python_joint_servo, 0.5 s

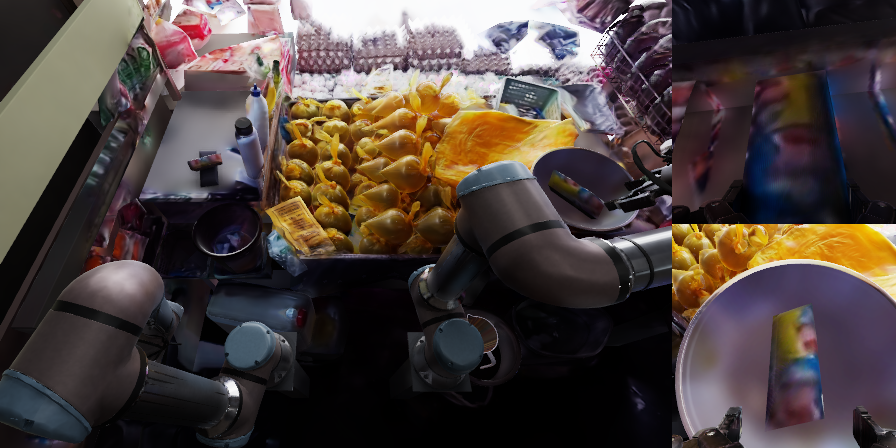R joints 11 -88 82 -73 -67 61, 321 -649 500, 33 27 -90, 62 -78 0, 88. L joints 167 -75 146 -209 -80 -1, -61 780 247, 0 76 -65, -99 8 10, 80. Camera -167 18 1177, 52 3 -85, 1 -100 -3
right.servo_j([0.200, -1.527, 1.437, -1.267, -1.171, 1.067])
right.gripper.move(0.088)
left.servo_j([2.914, -1.318, 2.544, -3.641, -1.388, -0.012])
left.gripper.move(0.080)

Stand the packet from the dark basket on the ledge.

left.servo_j([2.897, -1.260, 2.513, -3.668, -1.372, -0.022])
left.gripper.move(0.039)
